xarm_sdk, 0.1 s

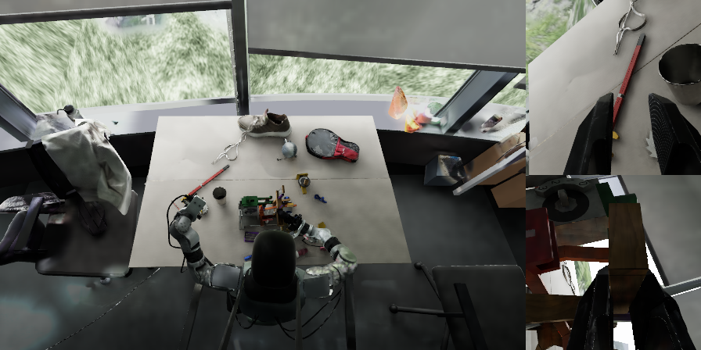R 278 -23 114, 39 89 24, 3 -27 96, 11. L 303 300 153, 89 -14 -43, -36 -81 -47, 24. Camera -92 37 1154, 46 1 -89, 7 -100 2
right.set_servo_cartesian([278.3, -23.5, 113.7, 76.2, -7.3, 158.2])
right.set_gripper_position(113)
left.set_servo_cartesian([302.9, 299.8, 153.5, -132.8, -50.2, -63.5])
left.set_gripper_position(247)

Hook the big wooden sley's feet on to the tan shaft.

right.set_servo_cartesian([278.2, -23.3, 113.7, 76.3, -7.2, 158.2])
right.set_gripper_position(0)
left.set_servo_cartesian([302.9, 299.8, 153.4, -132.7, -50.2, -63.5])
left.set_gripper_position(250)
